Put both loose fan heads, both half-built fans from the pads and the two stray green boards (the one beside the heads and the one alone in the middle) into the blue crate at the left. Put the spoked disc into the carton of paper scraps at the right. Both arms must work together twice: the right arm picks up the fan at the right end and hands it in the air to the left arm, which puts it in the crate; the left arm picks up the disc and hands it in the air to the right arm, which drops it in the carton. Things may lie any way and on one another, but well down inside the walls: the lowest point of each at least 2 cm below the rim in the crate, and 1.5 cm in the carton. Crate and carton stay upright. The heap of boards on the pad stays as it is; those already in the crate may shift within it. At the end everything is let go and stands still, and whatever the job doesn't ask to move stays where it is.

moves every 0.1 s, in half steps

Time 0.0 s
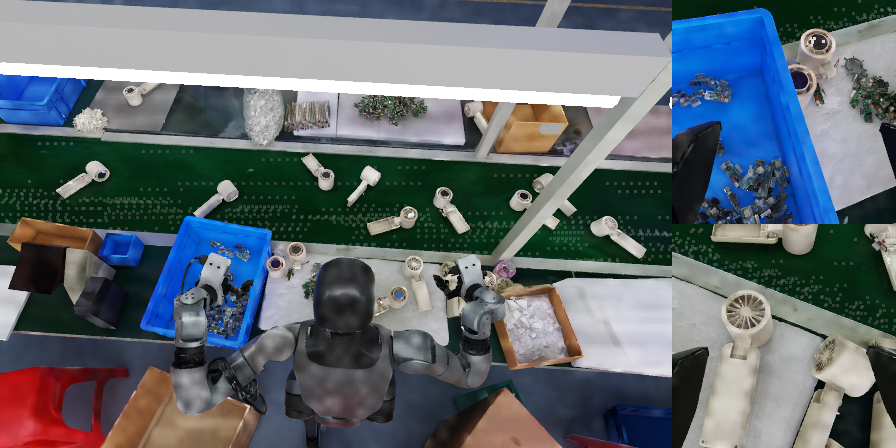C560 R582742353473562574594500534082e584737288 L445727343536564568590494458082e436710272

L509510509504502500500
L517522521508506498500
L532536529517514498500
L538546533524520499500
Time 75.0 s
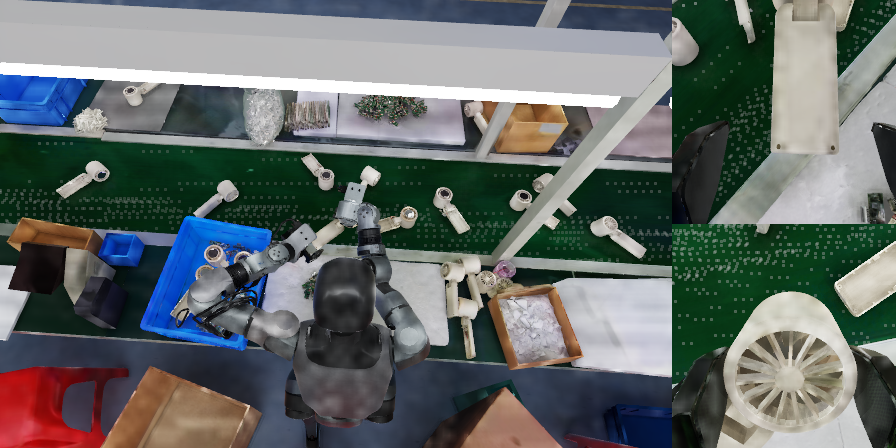C560 R517749397508589544596505472056e529714340 L491748378557556560561521423073e434705320

R497480508507498497490 L501496502
R497478508507498497490 L500496500
R496478506507498497490 L513510509500502500500
R497478508510498497490 L524526517498504501500
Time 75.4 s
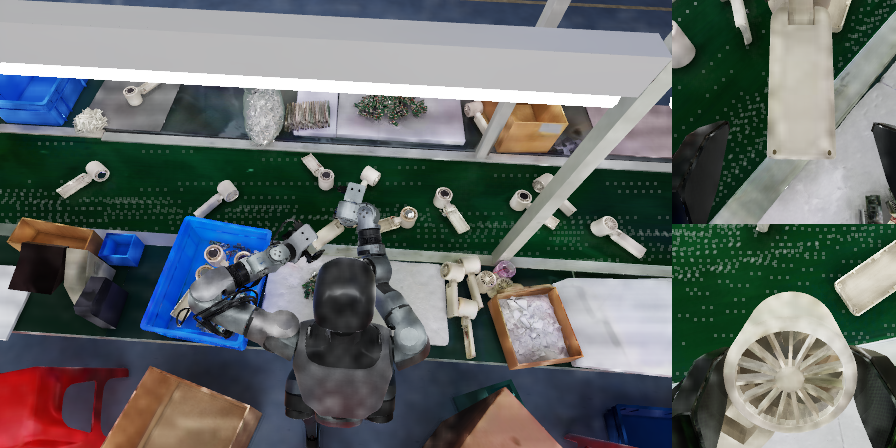C560 R517749397508589544596505472056e529714340 L493749379558556559559520422073e434706321

R495478509510498497490 L527532529
R495480509507496497490 L524530535
R496482506507496497490 L520522533
R496480506507496497490 L515516526
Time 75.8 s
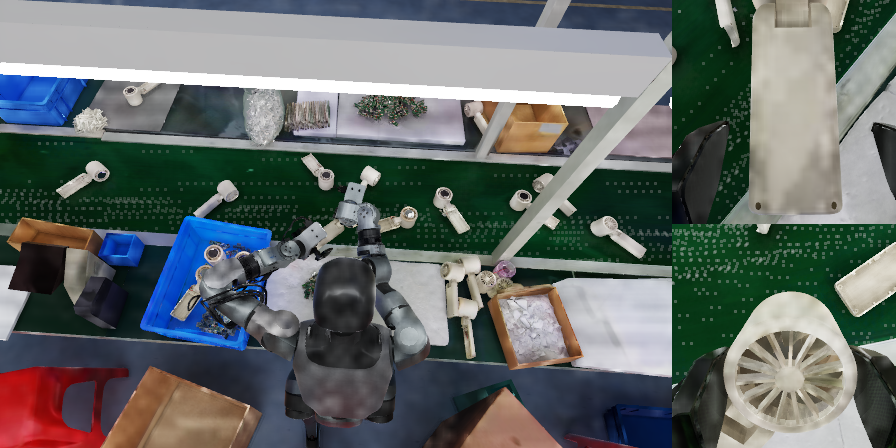C560 R517749397508589545596505472056e529714339 L498755383558557557558520421073e438710329

R497478508507498497490 L506506517503498501460
R496480506507498497490 L502500508502498499460
R496480506507498497490 L499496503502498499460
R495478509508498498490 L503496501502500499460
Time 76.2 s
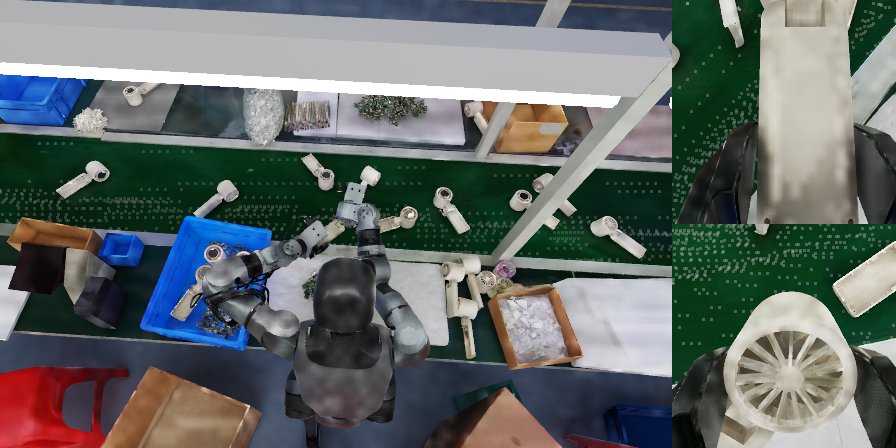C560 R517749397509589545596505472056e528715339 L498756385558557558559520422043e439711330

R495480509508498498490 L503498501502500499460
R495480507508498498490 L501496502502500499460
R495478509508498498490
R495478509508498498490
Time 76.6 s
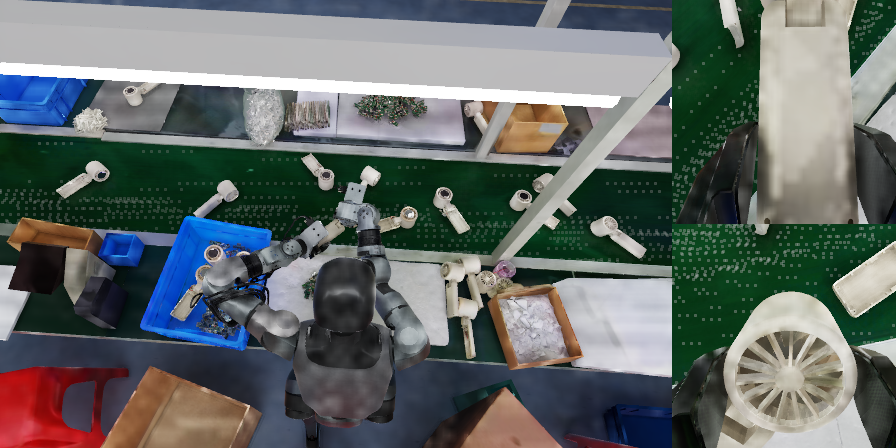C560 R517749397509589545596505472056e528715339 L498756385558557558559520422043e439711330

R495480507506498499490
R495480509506498499490
R495480509508498498490
R495480509508498498490
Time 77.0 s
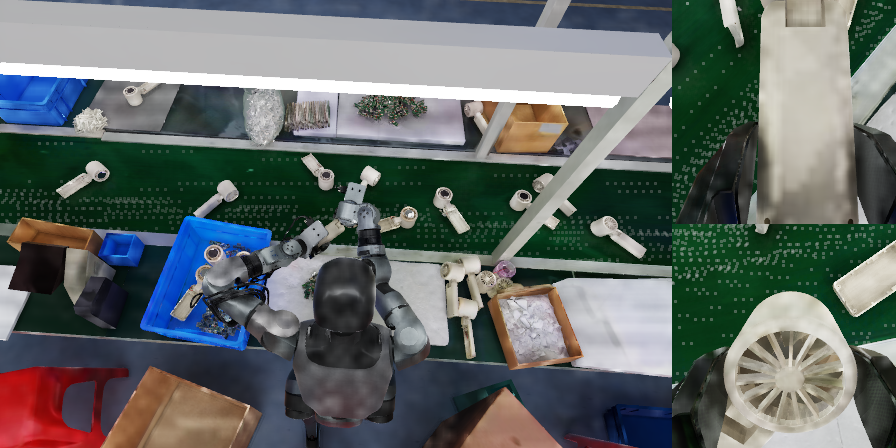C560 R517749397508589545596505472056e529715339 L498756385557557558559520422043e439711330

R495478509508498498490
R495480507507498497490
R495480507507498497490
R495480509507498497490
R495480509508498498490
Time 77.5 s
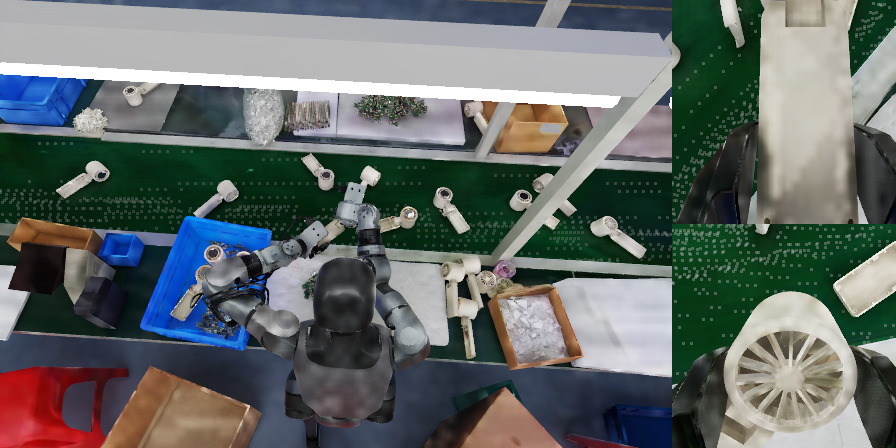C560 R517749397508589545596505472056e529715339 L498756385557557559559520422043e439711330

R495480509508498498490
R495480509508498498490
R495480507507498497490
R495480507507498497490
R496480506507498497490
R495480507507498497490
R495480507508498498490
R495482507506498499490
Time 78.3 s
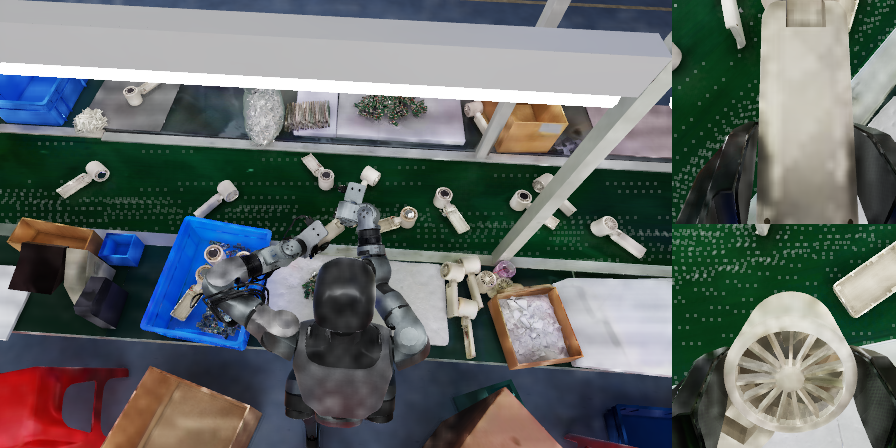C560 R517749397509589545596505472056e529714339 L498756385558557559559521422043e439711330

R495482507508498498490
R495482507505496497490
R495482507505496497490
R495484507505496497490
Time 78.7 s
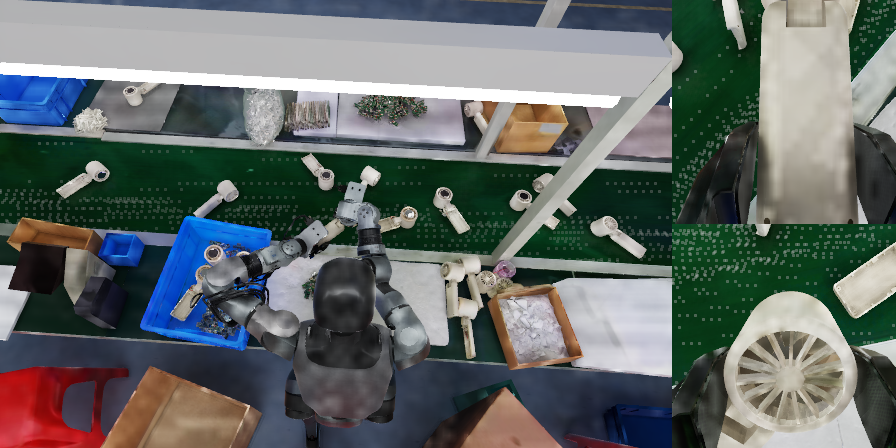C560 R517749397508589545596505472056e529714340 L498755385557557559559521422043e439711330

R495482507507498497490
R496482506507498497490
R496482506507498497490
R496482506507498497527
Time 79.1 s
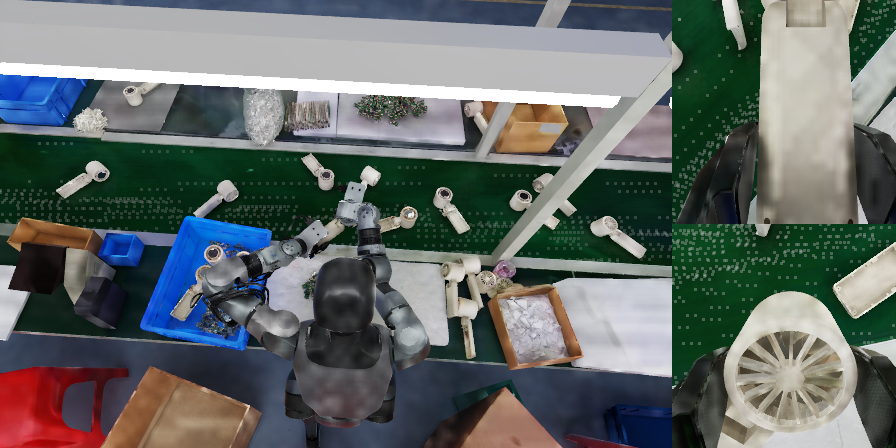C560 R517749397509589545596505472057e529714340 L498755385558557559559521422043e439711330

R495484507507498497527
R495484507505496497523
R495486504505496497506
R495488503
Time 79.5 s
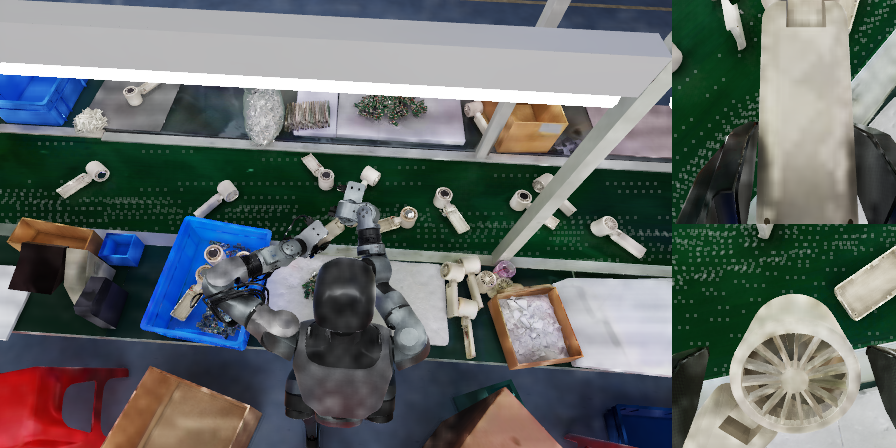C560 R516748398508588546596505473081e529714340 L498755385558557559559521422043e439711330

R497486504
R499490503
R497472499505500497500
R497454495508500498500
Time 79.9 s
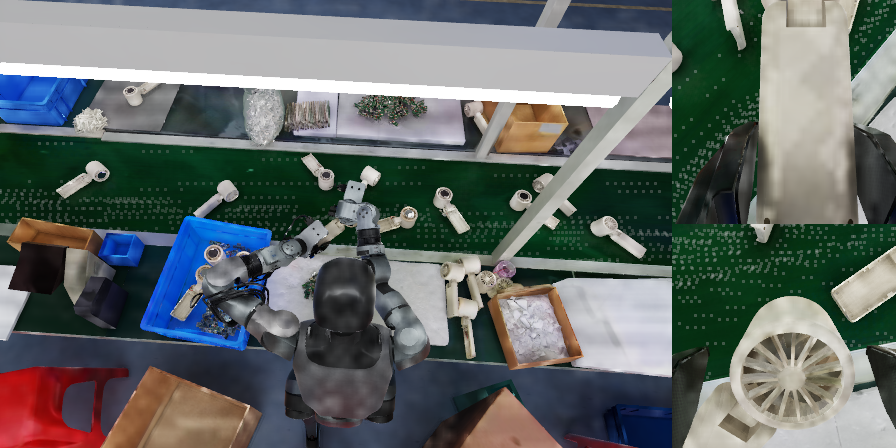C560 R517747397510588547596504472081e528714339 L498755385558557559559521422043e439711330

R519430517525500488500
R542414542542502476500
R563418547553504457500 L476498496
R575430540556506446500 L453492489498498501490
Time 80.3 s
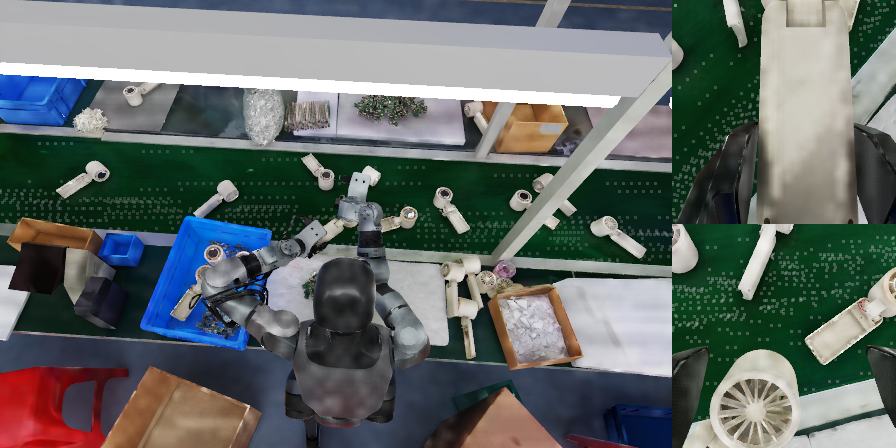C560 R524737402522574563595497470081e528716339 L495755385557557559560520423043e438710328

R567440519557506439500 L416468501504494498490
R551440504557504435500 L401448510506492495490
R526446485555502438500 L375438518514488493490
R507454472549498441500 L363436519519486493490
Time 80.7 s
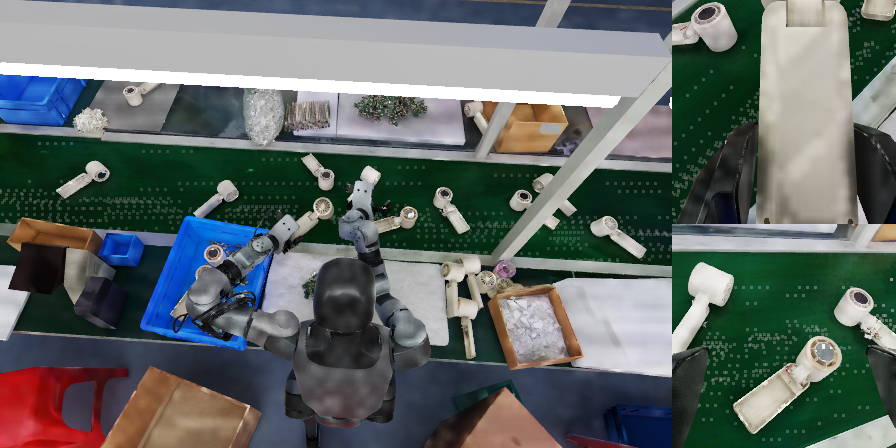C560 R535733402546542578589473462081e530730335 L476747386554553566566522428043e433705317

R486464462539496452500 L353450500521490497490
R473472458532496460500 L349466482520494499490
R474474464525498473500 L351490449513498505490
R477476471518496482500 L358502431509502509490
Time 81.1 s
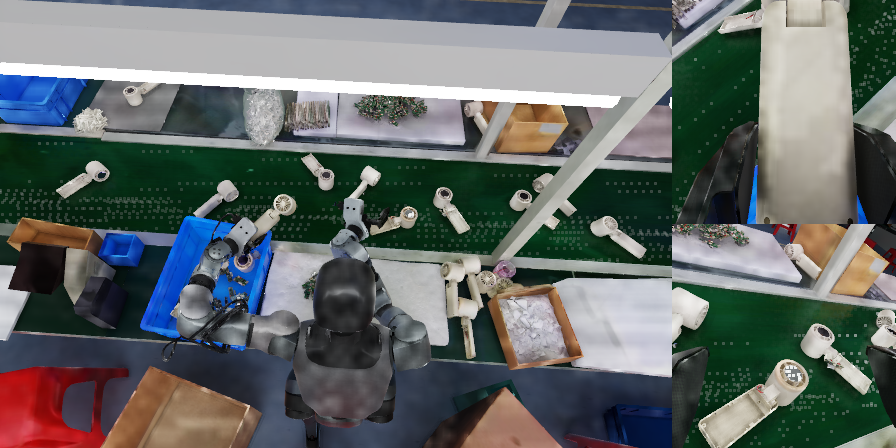C560 R533730396552519583582461458081e532738330 L450742382551547572568529433043e431702307

R483478484512496492500 L368514406499504512490
R489486490506498495500 L375520392490508516490
R494490496 L384528374476510520490e503488496
R495494498 L393532365465512524490e503494505
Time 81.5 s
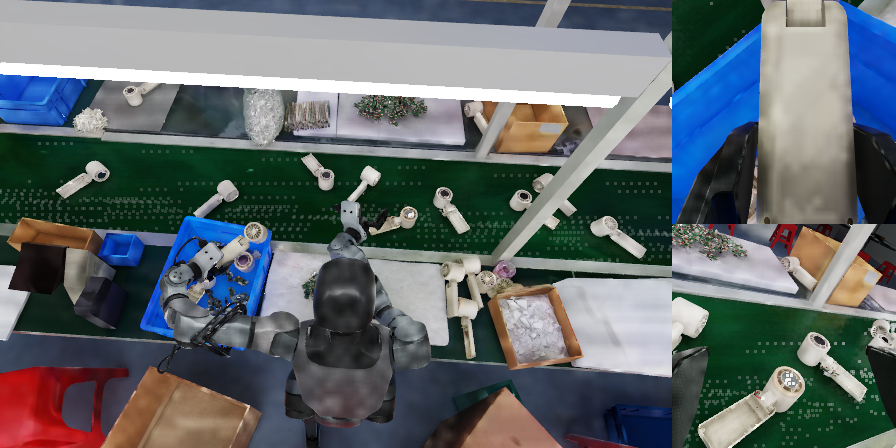C560 R532729394551516584581460458081e532739329 L429749361551560562561525425043e432700304

R495494498 L413530371454516524490
R495494498 L435526387451518523490
R495494498 L453562403448512521490
R495494498 L467580427455506517490
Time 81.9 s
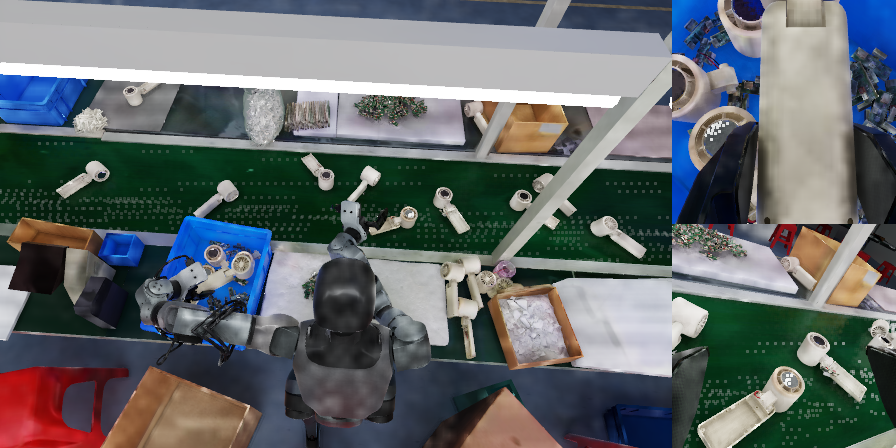C560 R532729394551516584581460458081e532739329 L421756344550578538550510414043e431702306

R495494498 L481574456470502512490
R497496499 L480558472483500510490
L482532482491498509520
L482512486495496507520
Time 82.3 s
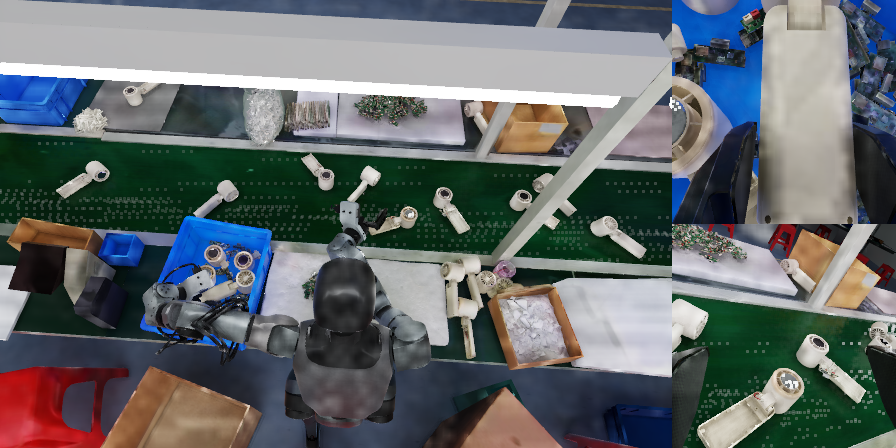C560 R532728394551515584581460458081e532739329 L420766341548582529547504412052e430707308

L482500486496494506517
L485502483494496505500
L485500483494496505500
L485500483495496504500
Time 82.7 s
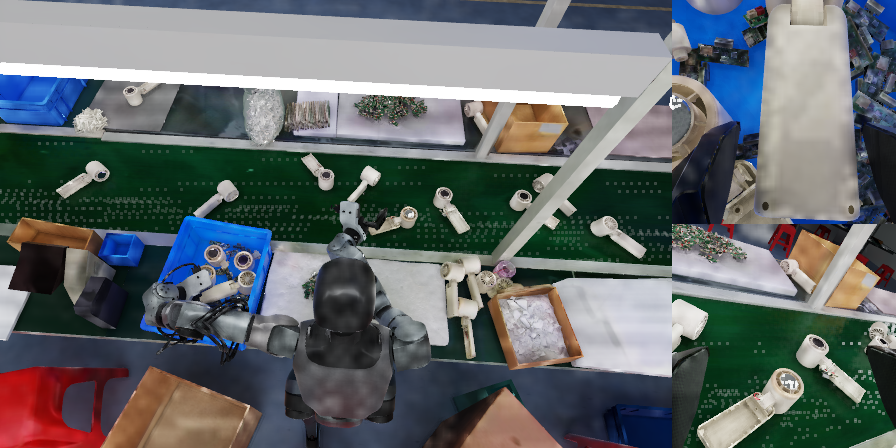C560 R531728394551515584581460458081e532739329 L420766341548582530548504412062e430707308

L485500483495496504500
L486500485495496504500
L487502486494496505500
L486502485494496505500
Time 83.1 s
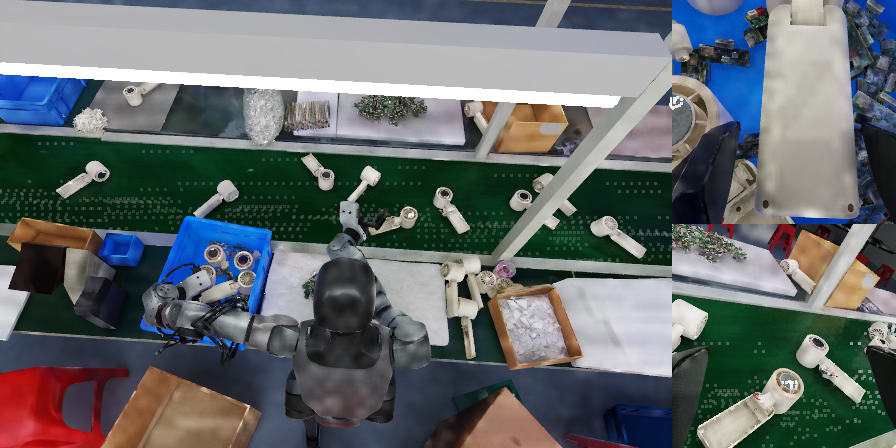C560 R531728394551515584581460458081e532739329 L420765341548582530548504412062e430707308

L486502485494496505500
L486502485494496505500
L486500485494496505500
L486500485495496504500
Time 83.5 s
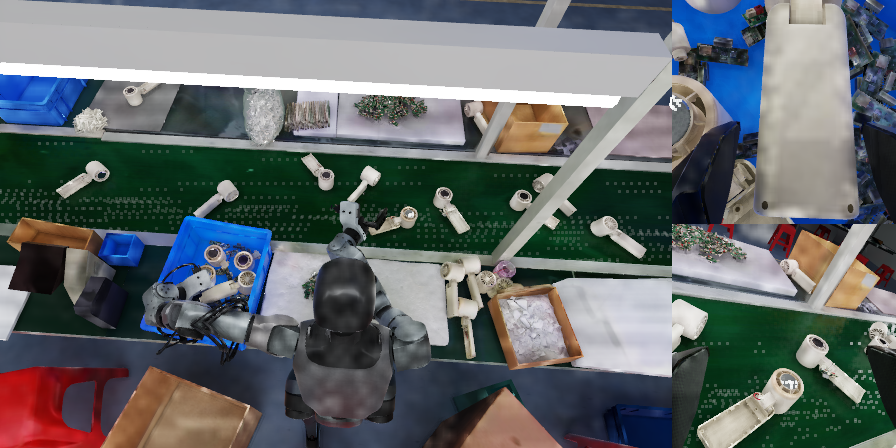C560 R531728394551515584581460458081e532739329 L420766341548583530547504412062e430707308

L486500485495494504500
L486500485495494504500
L486502485495496503500
L486502485493496503500
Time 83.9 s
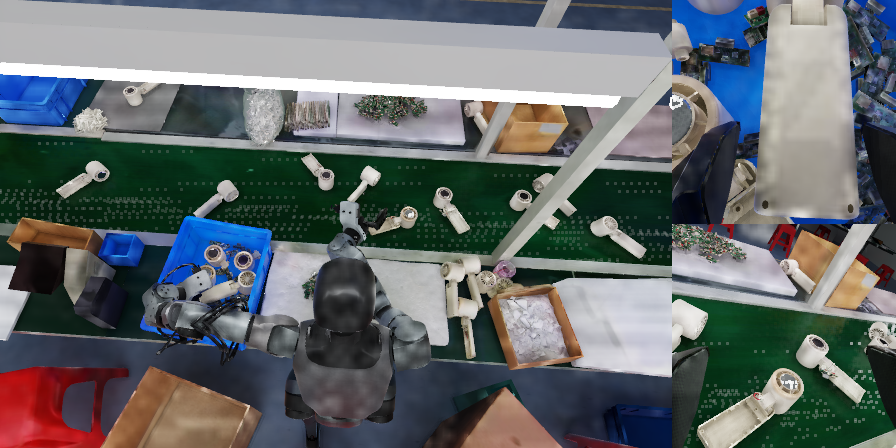C560 R531728394551515584581460458081e532739329 L420765341548582530548505412062e430707308

L484500485494496505500
L486500485494496505500
L485502483494496505500
L486502485495496504500
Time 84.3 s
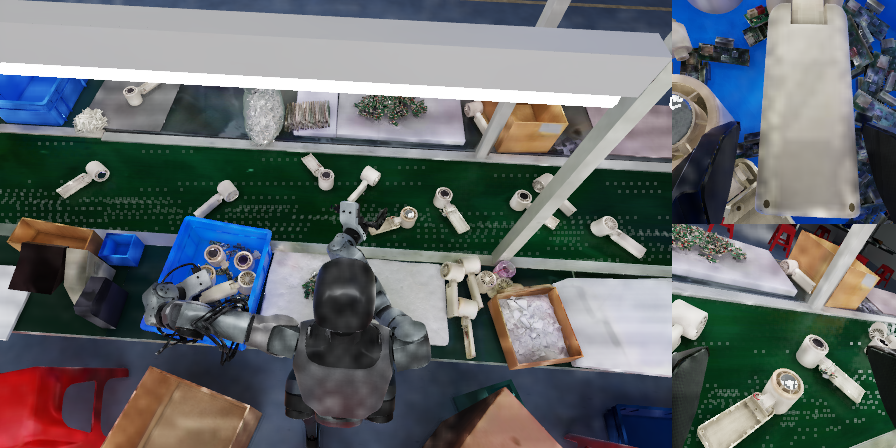C560 R531728394551514585581460458081e532739329 L420765341548583530548504412062e430707308

L486502485495496504500
L486500485495496504500
L486502485494496505500
L486502485493496503500
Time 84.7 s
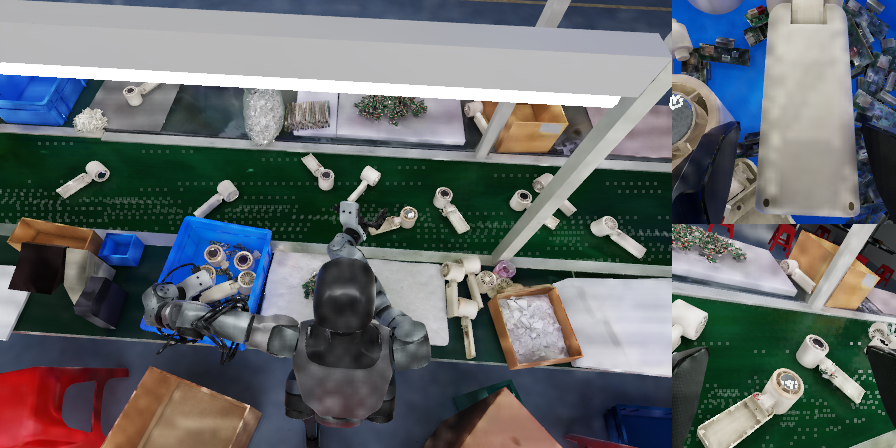C560 R531728394551514585581460458081e532739329 L420765341548582530548505412062e430707308

L488502484493496503500
L487502486494494505500
L487502486495494504500
L488502484494496505500
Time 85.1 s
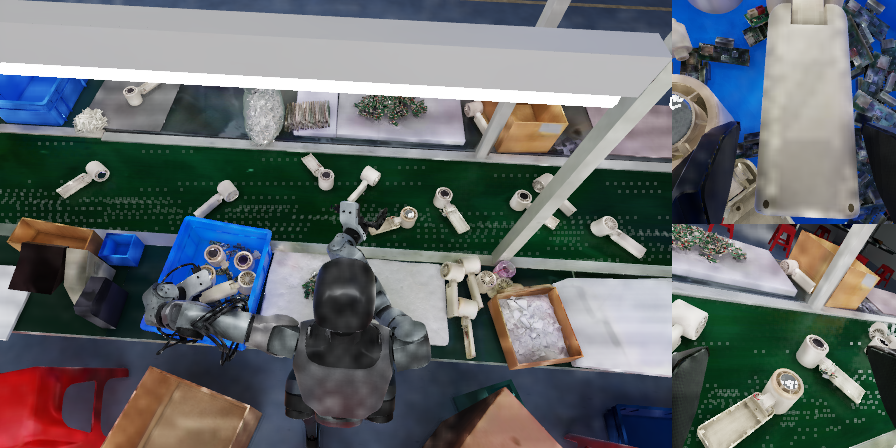C560 R531728394551514585581460458081e532739329 L420765341548583530548504412062e430707308

L486502485495496504500
L486502485495496504500
L488484497500500504500
L489468510505506506500
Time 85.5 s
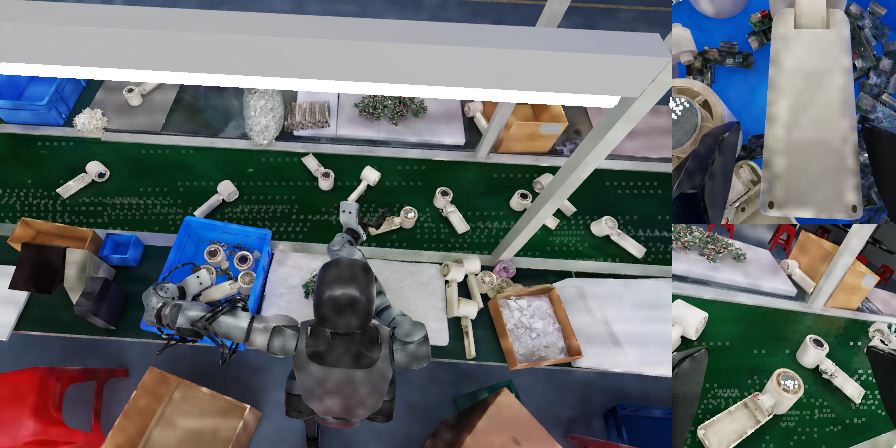C560 R531728394551514585581460458081e532739329 L420764343548582532547507412062e431706308

L496438529519518517519
L499418538530526526519
L500406527538532528510
L499406512541534529500
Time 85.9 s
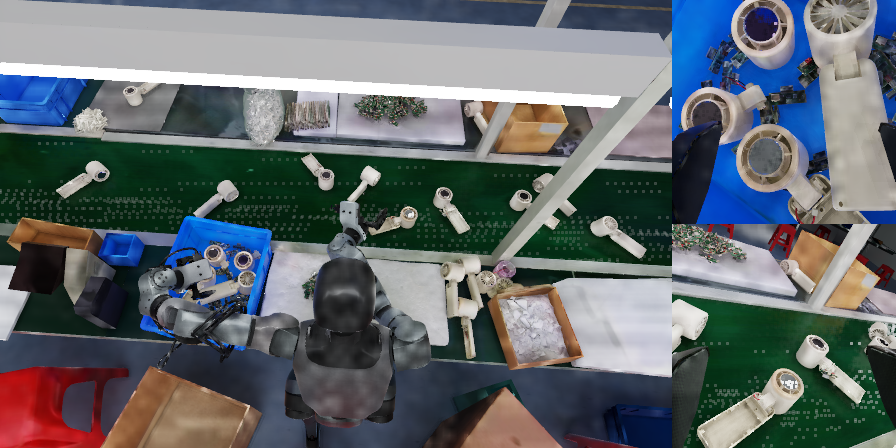C560 R531728394551514585581460458081e532739329 L421749350544580542529531410081e432701305

L496424500539528521500
L498442501536522514500
L496462502527512509500
L496472502517508507500
